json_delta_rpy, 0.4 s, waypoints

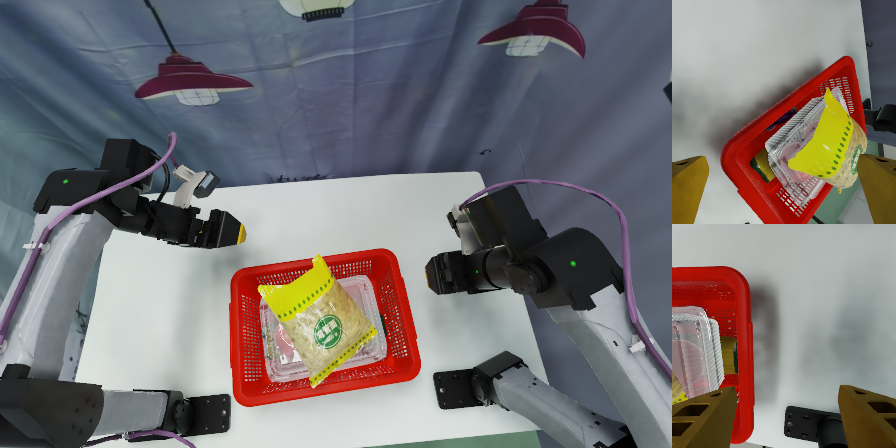R 189 -229 214, 25 16 -95, 8 -99 -15, 60. L 293 167 228, 3 -65 -76, -33 -72 61, 93. Camera 32 -19 803, 42 -3 -91, -9 -100 -1

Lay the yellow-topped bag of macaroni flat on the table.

{"right": {"position": {"x": -24.9, "y": 32.0, "z": -32.6}, "rotation": {"roll": 2.5, "pitch": 2.6, "yaw": -0.9}, "grip": 0.55}, "left": {"position": {"x": -8.1, "y": -61.2, "z": -21.6}, "rotation": {"roll": -16.7, "pitch": 7.6, "yaw": -10.3}}}
